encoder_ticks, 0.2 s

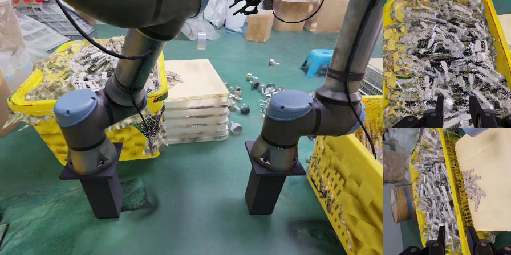R joints -90 -98 -97 -61 144 18, 574 -227 650, 17 80 -58, -12 -56 -82, 30. L joints -45 -54 -109 -85 71 41, 377 371 720, 50 2 -86, 0 -100 -2, 34. Camera -561 5 844, 80 -4 -60, -4 -100 1
1019,936,944,1353,3691,2253,30,1538,1436,805,1085,2859,2519,34

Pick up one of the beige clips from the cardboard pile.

1019,935,943,1358,3691,2255,30,1538,1436,805,1085,2859,2519,35
